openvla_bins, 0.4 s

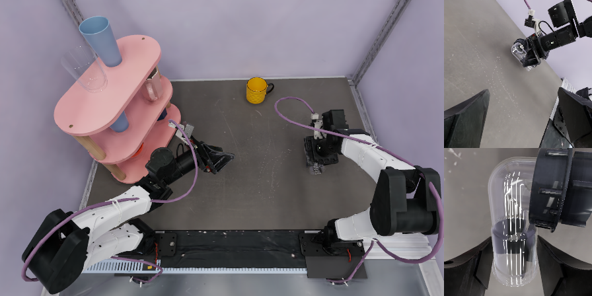R 347 54 881, 0 19 98, 100 -8 2, 51. L 4 12 736, 82 -51 27, 42 21 -88, 83. Camera 854, -4 -49 -87

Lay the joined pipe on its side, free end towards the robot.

129 130 131 128 128 129 30 128 128 128 128 128 128 241
